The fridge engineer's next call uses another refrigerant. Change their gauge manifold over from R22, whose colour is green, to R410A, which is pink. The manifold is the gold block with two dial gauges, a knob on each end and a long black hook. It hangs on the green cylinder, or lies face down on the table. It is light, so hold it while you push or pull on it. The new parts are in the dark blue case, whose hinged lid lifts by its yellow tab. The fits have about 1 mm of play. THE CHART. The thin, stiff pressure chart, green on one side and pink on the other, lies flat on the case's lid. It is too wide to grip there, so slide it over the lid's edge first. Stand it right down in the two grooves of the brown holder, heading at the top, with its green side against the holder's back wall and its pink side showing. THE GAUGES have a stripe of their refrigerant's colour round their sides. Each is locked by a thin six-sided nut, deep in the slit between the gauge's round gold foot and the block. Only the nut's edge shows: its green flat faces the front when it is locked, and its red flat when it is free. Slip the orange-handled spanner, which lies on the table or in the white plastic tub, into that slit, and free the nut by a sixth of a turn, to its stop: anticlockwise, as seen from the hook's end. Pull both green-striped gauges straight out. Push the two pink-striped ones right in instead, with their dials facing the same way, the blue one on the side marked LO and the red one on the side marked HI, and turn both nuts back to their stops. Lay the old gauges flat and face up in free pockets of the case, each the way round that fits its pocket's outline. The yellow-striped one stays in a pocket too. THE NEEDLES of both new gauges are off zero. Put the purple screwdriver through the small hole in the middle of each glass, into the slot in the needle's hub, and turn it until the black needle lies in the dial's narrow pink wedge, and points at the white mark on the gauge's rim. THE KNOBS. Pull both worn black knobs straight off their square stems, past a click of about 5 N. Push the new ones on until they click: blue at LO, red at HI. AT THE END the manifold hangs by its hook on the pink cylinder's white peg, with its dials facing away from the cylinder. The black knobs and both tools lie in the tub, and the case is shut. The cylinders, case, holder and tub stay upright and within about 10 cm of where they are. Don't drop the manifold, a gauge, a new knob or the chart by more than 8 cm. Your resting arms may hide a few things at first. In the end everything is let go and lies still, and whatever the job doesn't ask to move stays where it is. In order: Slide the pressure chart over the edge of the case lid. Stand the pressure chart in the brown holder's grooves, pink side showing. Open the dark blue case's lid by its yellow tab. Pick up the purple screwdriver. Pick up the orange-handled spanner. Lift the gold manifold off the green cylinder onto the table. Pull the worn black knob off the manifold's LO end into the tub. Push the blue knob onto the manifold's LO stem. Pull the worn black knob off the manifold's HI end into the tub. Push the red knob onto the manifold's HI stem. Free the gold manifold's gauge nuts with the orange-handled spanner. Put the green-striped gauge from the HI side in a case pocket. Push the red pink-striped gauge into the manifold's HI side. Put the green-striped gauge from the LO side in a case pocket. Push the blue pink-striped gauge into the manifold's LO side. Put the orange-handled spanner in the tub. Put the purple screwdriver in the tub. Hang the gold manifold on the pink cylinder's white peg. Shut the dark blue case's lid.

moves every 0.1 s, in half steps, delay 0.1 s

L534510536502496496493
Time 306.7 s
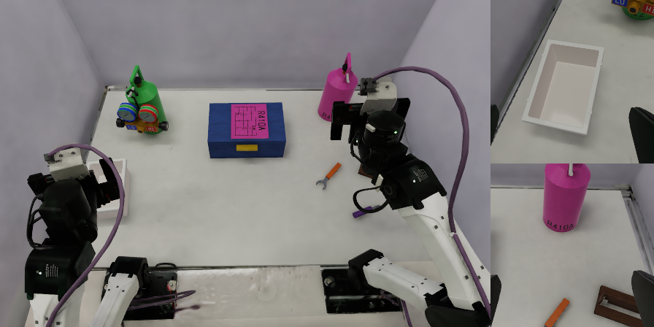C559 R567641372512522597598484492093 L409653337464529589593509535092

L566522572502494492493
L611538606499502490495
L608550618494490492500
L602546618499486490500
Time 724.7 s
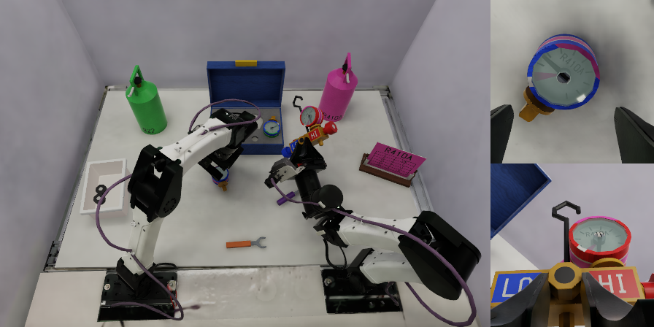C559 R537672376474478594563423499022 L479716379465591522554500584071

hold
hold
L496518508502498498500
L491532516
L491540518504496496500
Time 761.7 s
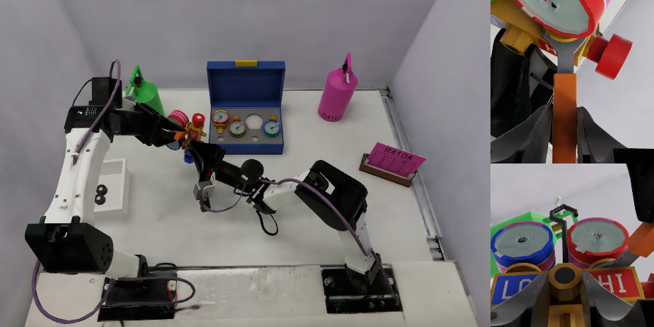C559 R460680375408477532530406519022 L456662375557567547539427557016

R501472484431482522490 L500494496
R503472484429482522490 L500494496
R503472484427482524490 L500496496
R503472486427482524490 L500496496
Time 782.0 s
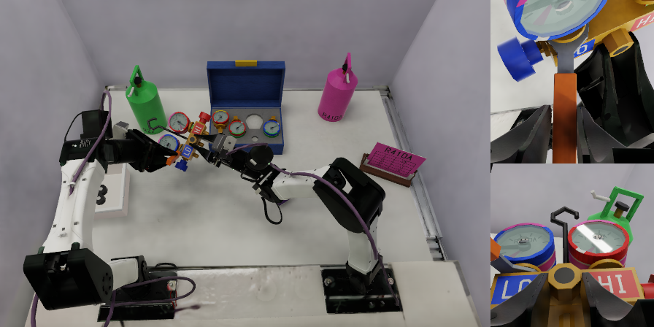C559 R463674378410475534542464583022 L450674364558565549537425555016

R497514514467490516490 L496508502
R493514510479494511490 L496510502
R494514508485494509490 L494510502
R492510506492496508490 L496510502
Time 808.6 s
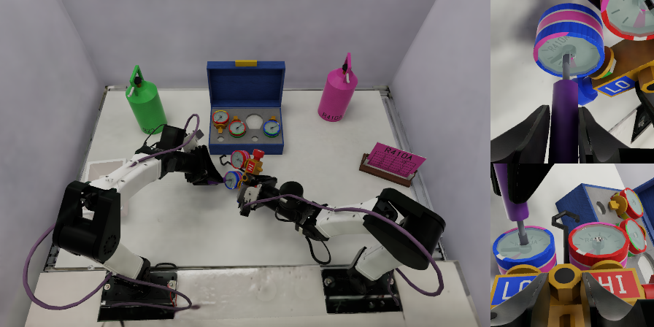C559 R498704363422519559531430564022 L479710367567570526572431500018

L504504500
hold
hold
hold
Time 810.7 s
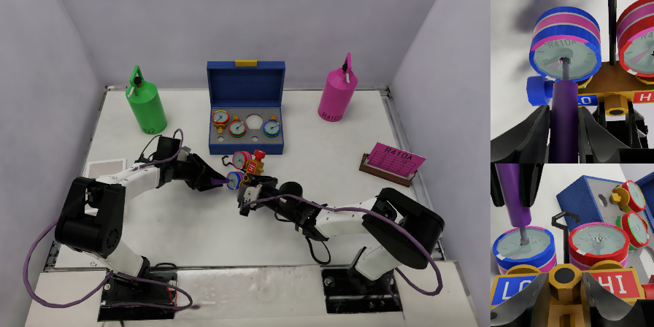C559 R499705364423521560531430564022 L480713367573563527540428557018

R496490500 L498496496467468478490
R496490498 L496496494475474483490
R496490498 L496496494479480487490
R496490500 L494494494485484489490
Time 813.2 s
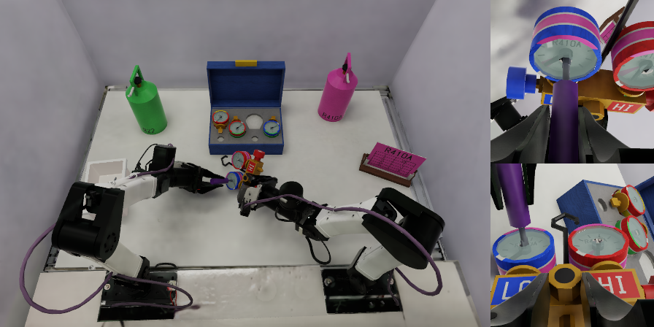C559 R499704364422520559531430564022 L480714366575559530517438577018

L481486481504512508490
R506498504500504500490 L471476472498506504490
R511500511500508498490 L466470468496504504490
R517502517496522498490 L469456476486502501490
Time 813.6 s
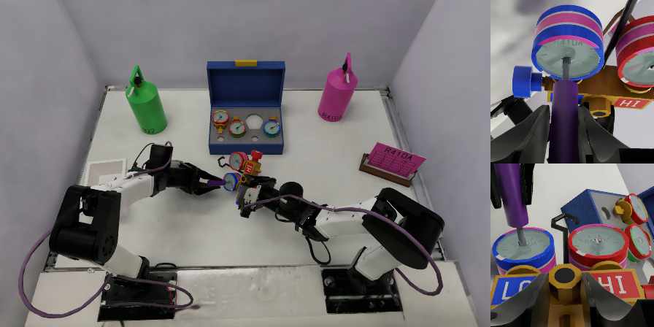C559 R497703362420518557531431565022 L477712364575559529521437575018

R523510523492534498490 L475450485476500499490
R521512523490540499490 L493444512464496496490
R519514523486542499490 L508440532458492494490
R517518521486540499490 L520444547450490491490
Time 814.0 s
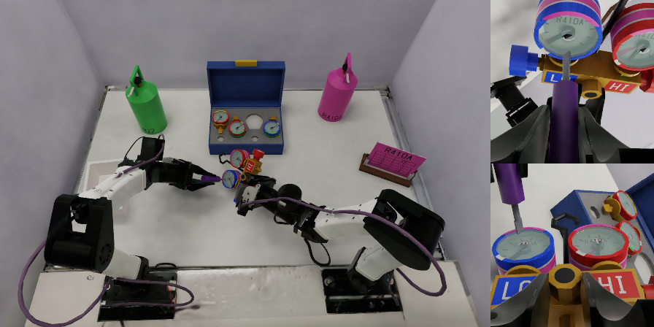C559 R497701363424515563539432563022 L474704365575561525519443580018

R515522519484538497490 L524458545446488491490
R519534517484530491490 L519472527452490493490
R519544515487522487490 L519478519462492494490
R519552513487516481490 L521480517470494494490
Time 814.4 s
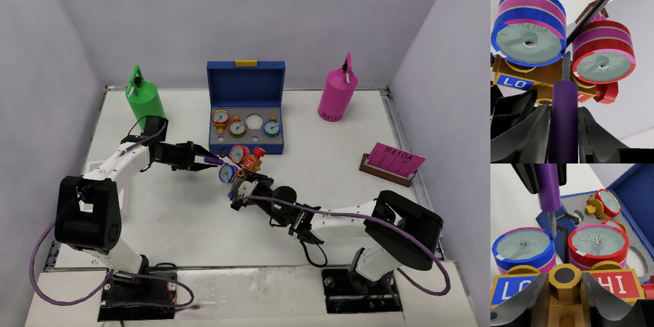C559 R496696364430510571551437559022 L477697374577562519513457589018

R518556509487512479490 L521482523474496495490
R514556507489508479490 L521484523478496495490
R514556507489508479490 L515488517482496497490
R514556507489506479490 L516496507486498497490
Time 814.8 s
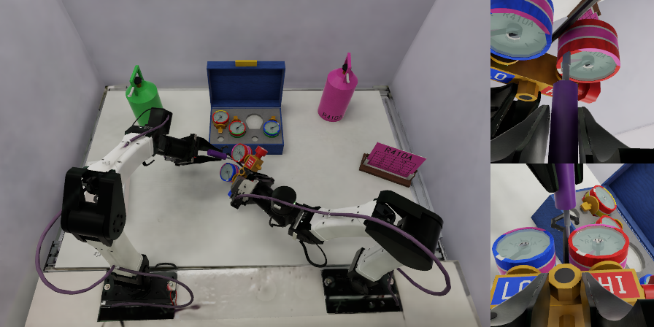C559 R496696364432510573553438558022 L479695377577561515510465593018

R512556505489506479490 L518500505492500498490
R512556505489506479490 L520506503494502500490
R512552505489506479490 L522508505
R510544503491504481490 L520508509
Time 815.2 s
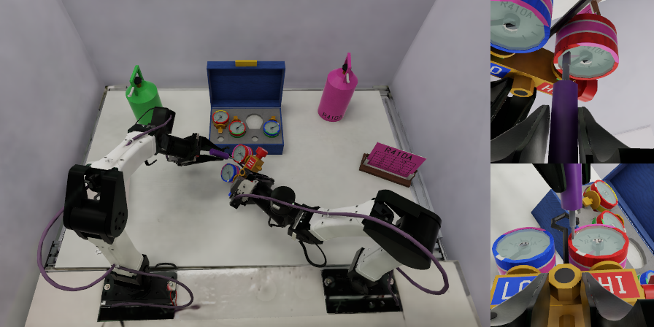C559 R497698364433512573552437558022 L481696377578562513510469594018

R510530503493504488490 L513504511
R508516502496504492490 L509500511
R506508502 L505498510
R504502502 L506500508
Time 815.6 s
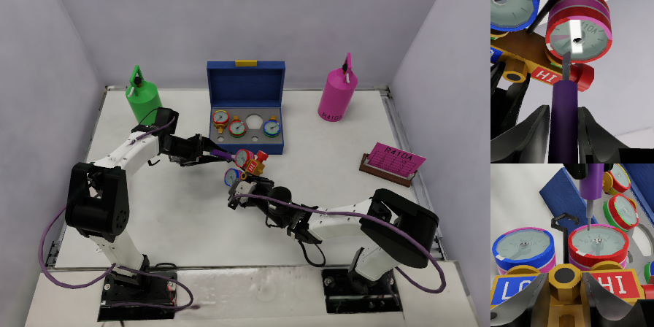C559 R498702364435519573548436560022 L482697378578562512510469595018

L506500508
L504498508
L504496506
L500496504
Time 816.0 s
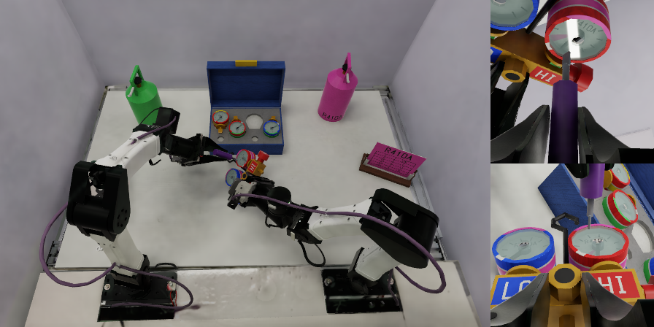C559 R498703365436520574549436559022 L483697378578562512510470595018

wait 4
L504502506500498498490
L507504510
L511504513500498496490
L513510511
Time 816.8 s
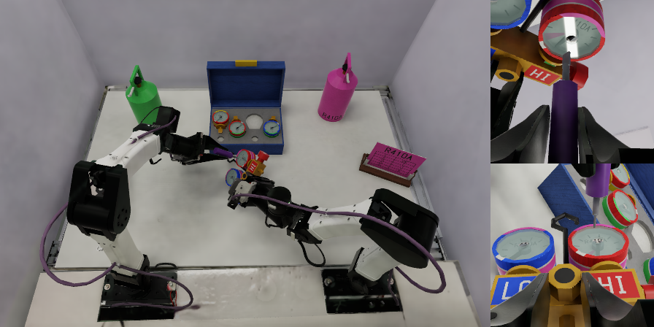C559 R498703365436520574549436559022 L483697379578561512509469595018

L513510511498498496490
L512508509
L508508504
L504506500
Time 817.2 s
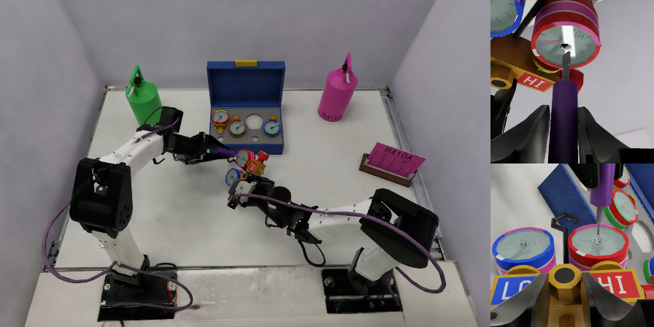C559 R498703365436520574549436559022 L485698381579560513508470595018

L502506498
L502506496
L500506494
L500508494
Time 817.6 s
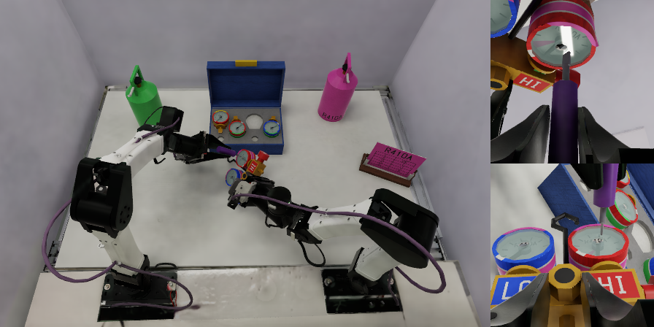C559 R498703365436520574549436559022 L485698381579560513507469595018

L500508494
L500508494
L500508494
L500506494
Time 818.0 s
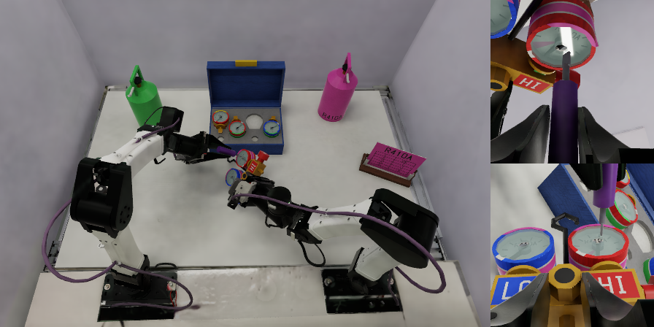C559 R498703365436520574549436559022 L485698381579560513507469595018

L500502496
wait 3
L502498498
L502496496
L502496496
L502496498
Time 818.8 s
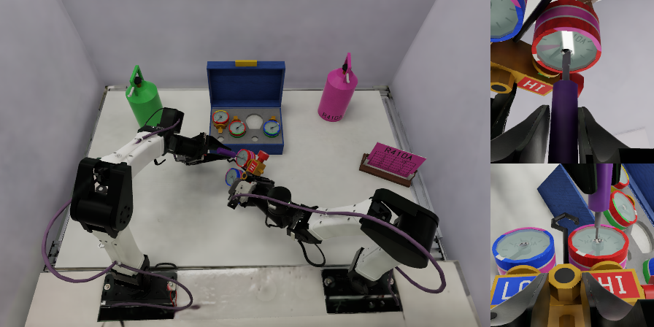C559 R498702365436520574549436559022 L486699380579560513508470595018

L500496498
L500496500
L500496500
L500496500
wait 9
L502498502
L504498504500498500490
L504500504
L506500504
L506502506
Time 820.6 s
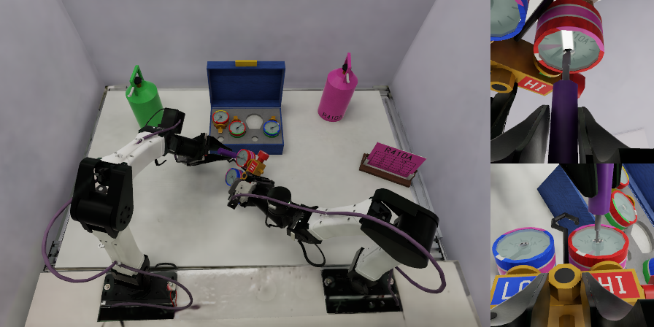C559 R498702365436520574549436559022 L486699380579560512507471595018

L506504506
L508508506
L510512505
L508512504
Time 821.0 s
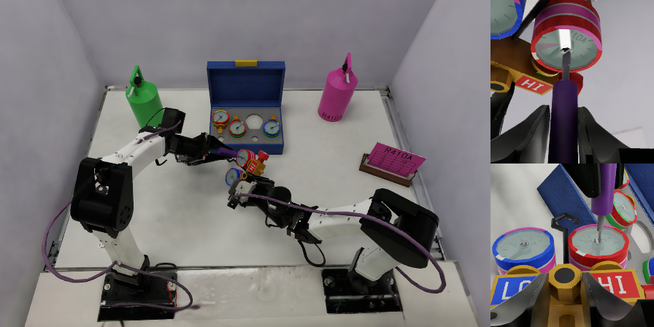C559 R498702365436520574549436559022 L487698381579559513507471595018

L506514502
L504514502
L504514502
L504514502
L504514502
L502514500
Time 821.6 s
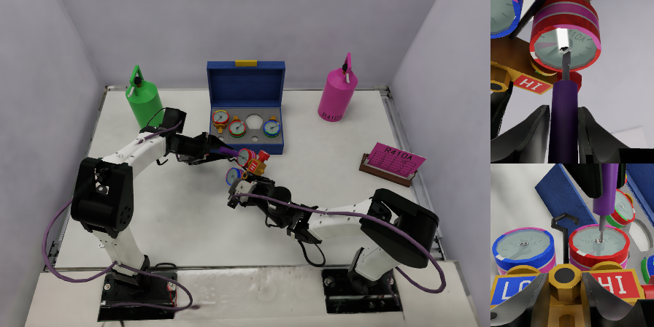C559 R498702365437520575549436559022 L487698381580559513506470595018

L500514500
L500512500
L500510502
L498508500
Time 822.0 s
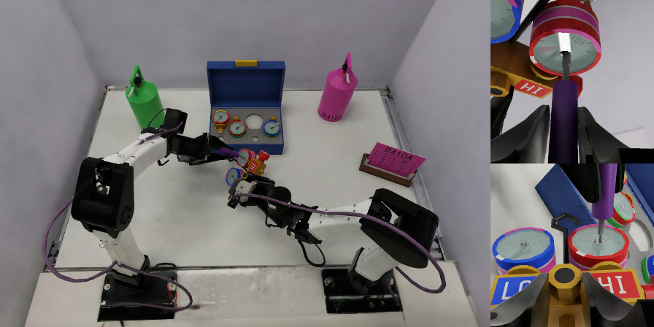C559 R498702365437520575549436559022 L488699381579559513507469595018

L498506500
L496502502
hold
hold
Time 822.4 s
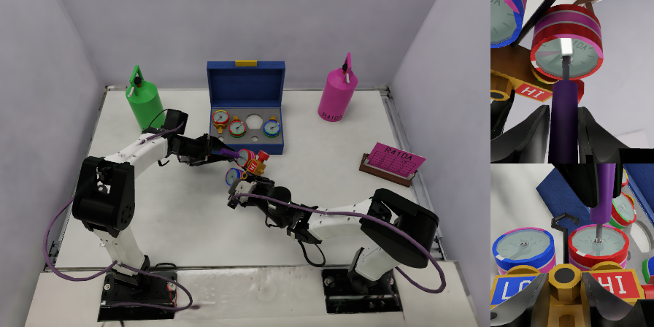C559 R498702365436520574549436559022 L488700381579560513507470595018

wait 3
L498504498512512505490
L500508496524526509490
L500508498531536512490
L500506498535540514490
L498504498537540512490
